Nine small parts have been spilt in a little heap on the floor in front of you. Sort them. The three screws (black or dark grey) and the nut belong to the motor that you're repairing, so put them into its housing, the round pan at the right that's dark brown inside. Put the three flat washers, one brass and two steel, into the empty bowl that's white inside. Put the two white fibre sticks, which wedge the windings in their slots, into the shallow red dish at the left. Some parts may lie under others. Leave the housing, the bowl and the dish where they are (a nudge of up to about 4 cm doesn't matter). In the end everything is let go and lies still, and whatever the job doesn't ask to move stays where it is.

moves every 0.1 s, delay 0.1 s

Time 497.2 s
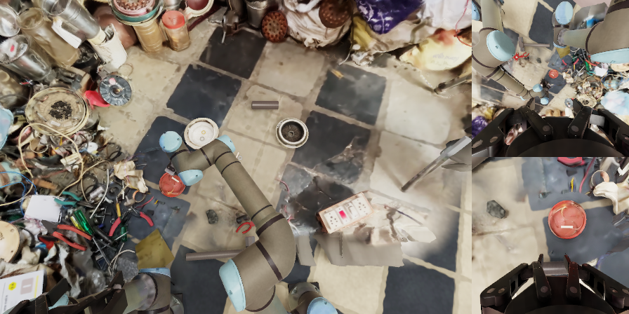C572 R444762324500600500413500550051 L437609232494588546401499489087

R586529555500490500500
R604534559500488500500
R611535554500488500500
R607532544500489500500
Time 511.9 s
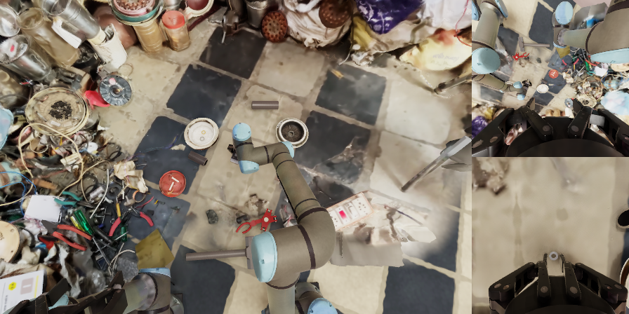C572 R504784341500600500407500536031 L437609232494588546401499489087

R499502498
R499502500
R499503500
R499504499
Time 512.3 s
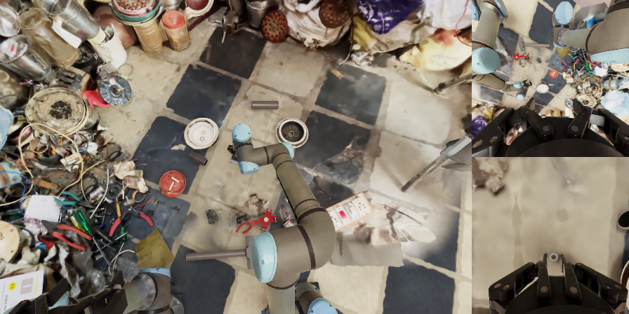C572 R503784341500600501407500536031 L437609232494588546401499489087

R500505499
R500506499
R500506499
R500506499
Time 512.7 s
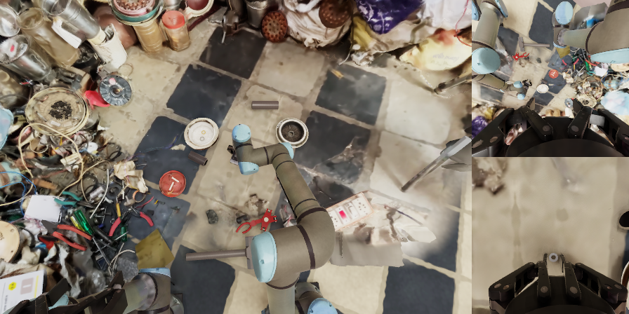C572 R503785341500600501407500536031 L437609232494588546401499489087

R500505499
R500506499
R500506499
R500506499
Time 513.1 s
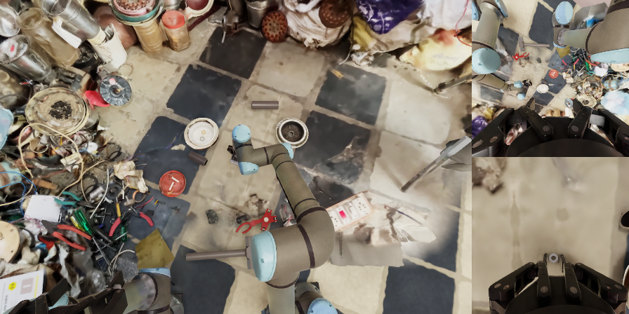C572 R503786341500600501407500536031 L437609232494588546401499489087

R500504499
R500503499
R500503499
R500502499
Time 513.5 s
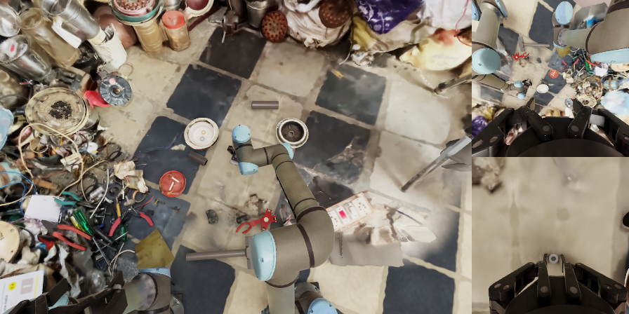C572 R503786341500600501407500536031 L437609232494588546401499489087

hold
hold
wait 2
R500500500500499500490
R500500500500499500490
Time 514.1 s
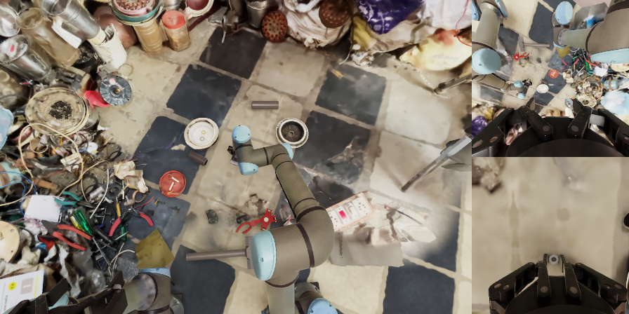C572 R503787341500600500407500536030 L437609232494588546401499489087

R500500500500499500490
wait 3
R500493500
R500486500
R492474505
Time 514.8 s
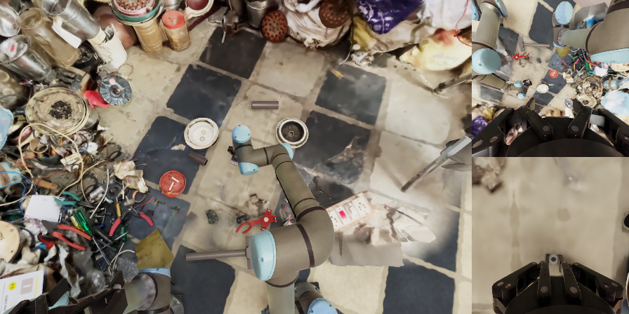C572 R504786341500600500406500535022 L437609232494588546401499489087

R483465512
R477460515
R477462514
R486477509
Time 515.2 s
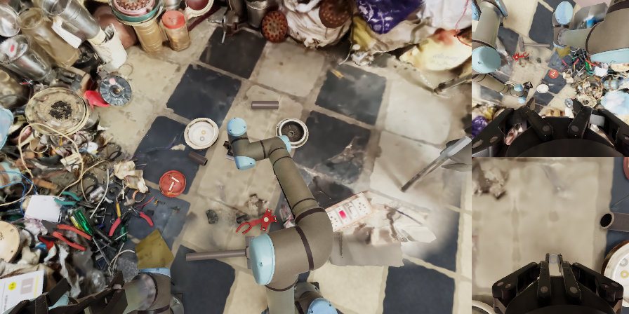C572 R497773345500600500406500535022 L437609232494588546401499489087

R494490504
hold
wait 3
R496499505
R483498518502501501500
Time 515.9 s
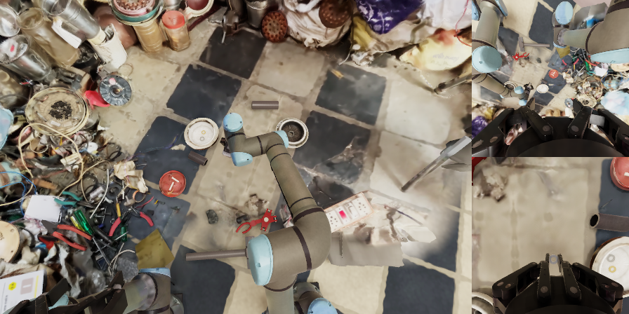C572 R495770346500600500406500535022 L437609232494588546401499489087

R463497534504501502500
R444498545507500503500
R433499549508500504500
R427501546508500505500
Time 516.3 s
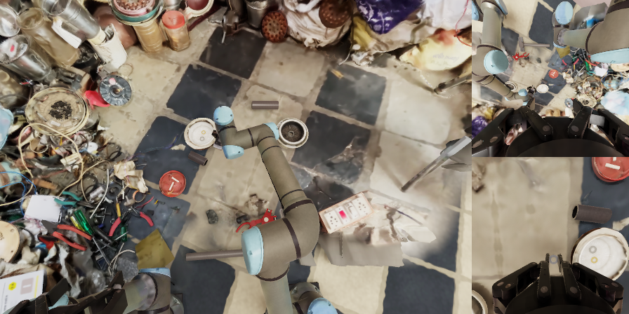C572 R478769360497600508406494535022 L437609232494588546401499489087

R427502539507500506500
R432502530507499505500
R445503520506499504500
R464502511503500503500
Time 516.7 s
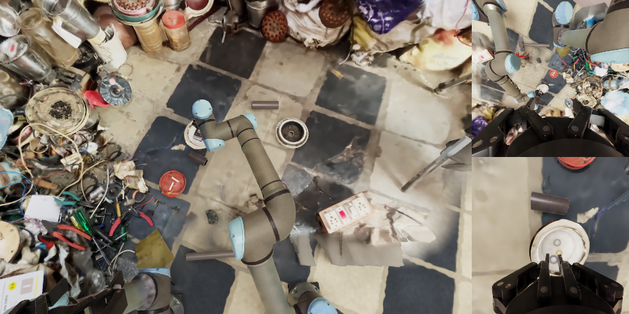C572 R454769372490598517407485534022 L437609232494588546401499489087

R484502504
R495502500
R499502499
hold
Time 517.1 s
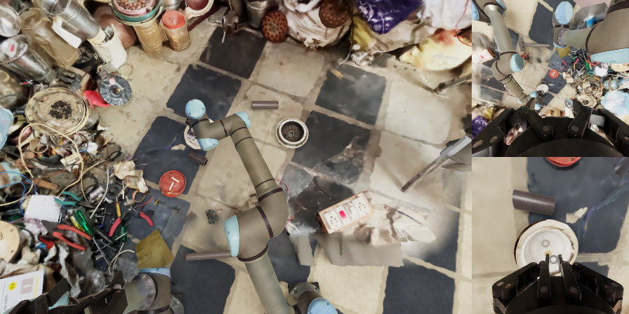C572 R450770373489598517407484534022 L437609232494588546401499489087

hold
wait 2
R500512500
R500535500
R500546500
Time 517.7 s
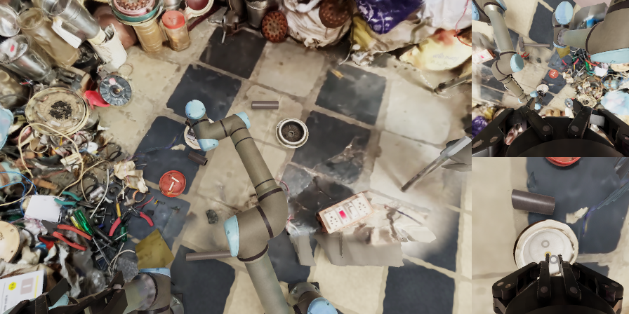C572 R450774374489598518407483534022 L437609232494588546401499489087

R500532500
R500511500
hold
hold
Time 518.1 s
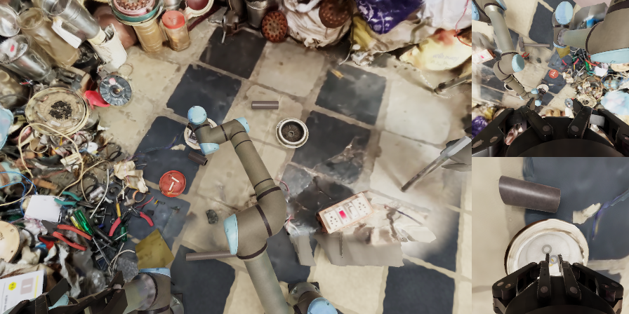C572 R450782374489598517407483534022 L437609232494588546401499489087

hold
R500501499500500499508
R500500499500500499508
R500498500500500500508
R500496501
R500483501
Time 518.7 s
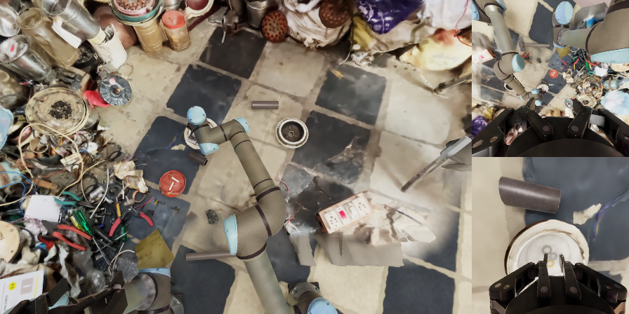C572 R449782373489598517407484534029 L437609232494588546401499489087

R501469501
R501465501
R501470501
R501483501
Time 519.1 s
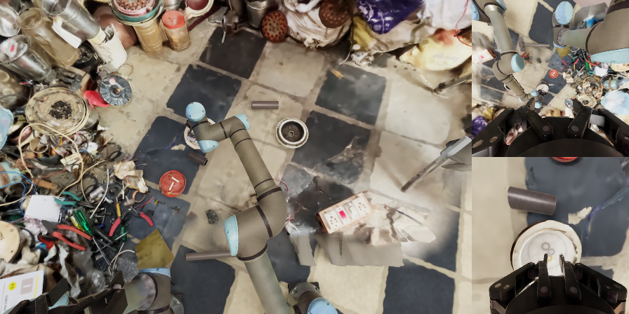C572 R449773373489598517407484534029 L437609232494588546401499489087

R501489501
R501495501
R501495501
R501496501
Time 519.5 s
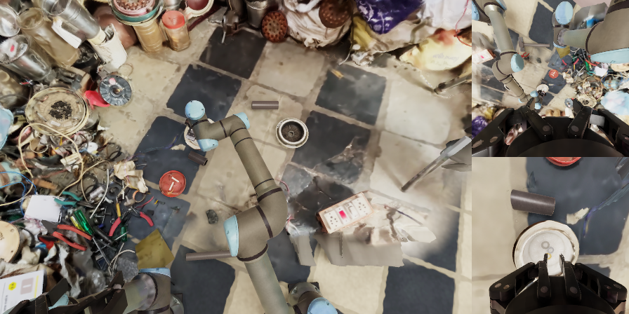C572 R449771373489598517407484534029 L437609232494588546401499489087

R501497501
hold
hold
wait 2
R502481496500500500540
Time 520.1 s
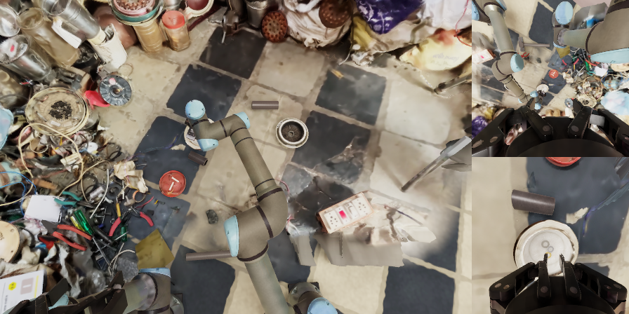C572 R450770373489598517407484534029 L437609232494588546401499489087

R505463492500500500540
R507449488500500500540
R508451488500500500540
R507451488500500500531
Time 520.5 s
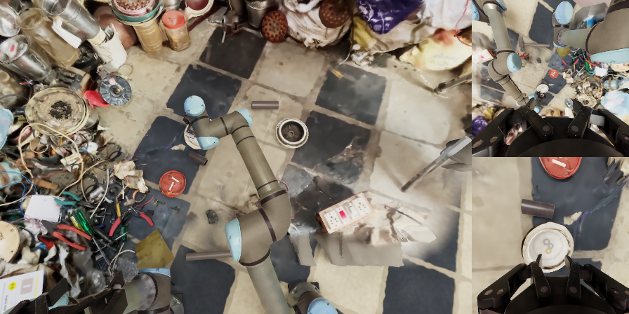C572 R452755370489598517407483534069 L437609232494588546401499489087

R507451488500500500518
R504469492500500500505
R502486497
hold
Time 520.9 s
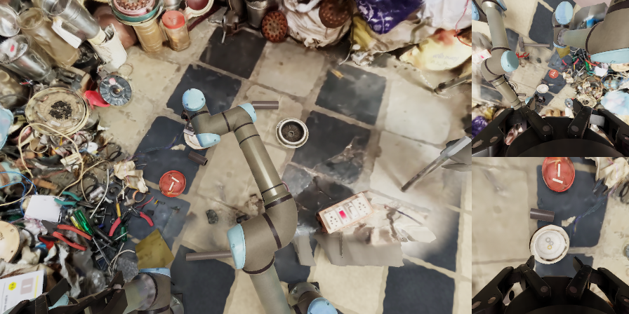C572 R453743367489598518407483534087 L437609232494588546401499489087

hold
hold
hold
hold
